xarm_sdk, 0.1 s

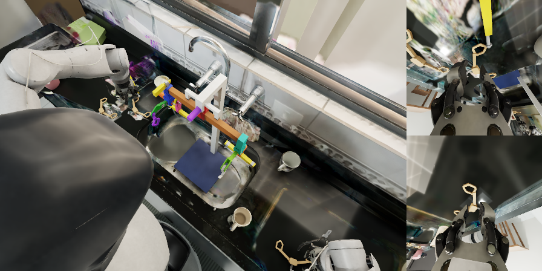R 343 -476 48, -3 -1 -100, -74 -67 3, 24. L 435 489 47, -2 0 -100, 78 -62 -2, 24. Camera 149 -174 931, 35 28 -89, 62 -78 0
right.set_servo_cartesian([342.8, -476.5, 47.7, 178.2, 0.6, -47.7])
right.set_gripper_position(171)
left.set_servo_cartesian([435.3, 489.5, 46.6, -179.1, 0.7, 51.7])
left.set_gripper_position(171)

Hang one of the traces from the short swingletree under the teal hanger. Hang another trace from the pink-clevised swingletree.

right.set_servo_cartesian([342.5, -476.3, 39.0, 178.3, 0.6, -47.8])
right.set_gripper_position(170)
left.set_servo_cartesian([437.1, 489.4, 38.1, -179.2, 0.6, 51.6])
left.set_gripper_position(166)
